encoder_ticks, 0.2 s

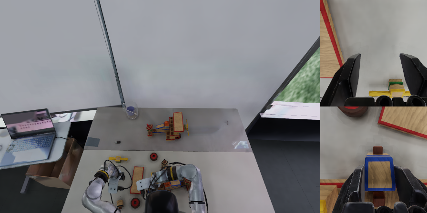R joints -107 -24 92 -9 82 53 15, 199 57 70, -4 25 -97, 98 20 1, 31. L joints -106 77 -120 8 52 -55 -12, 267 248 58, 13 -1 -99, 8 100 0, 45. Camera -67 -1 1086, 65 -1 -76, -3 -100 -2
830,1776,3091,1943,2982,2647,2218,31,846,2919,683,2135,2636,1425,1908,45

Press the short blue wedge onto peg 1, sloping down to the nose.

833,1778,3095,1948,2977,2642,2220,45,846,2919,683,2135,2636,1425,1908,46
